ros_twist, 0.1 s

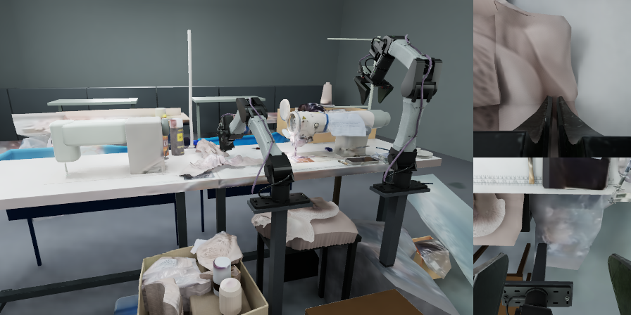R 275 -293 317, 49 0 -87, 3 -100 1, 86. L 660 300 26, 91 1 -41, 1 -100 1, 4. Camera -827 626 438, 92 -25 -29, -26 -97 0

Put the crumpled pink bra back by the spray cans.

right_twist: {linear: {x: 0.000, y: 0.000, z: 0.000}, angular: {x: 0.00, y: 0.00, z: 0.00}}
right_gripper: {position: 0.087}
left_twist: {linear: {x: 0.000, y: 0.000, z: 0.000}, angular: {x: 0.00, y: 0.00, z: 0.00}}
left_gripper: {position: 0.005}
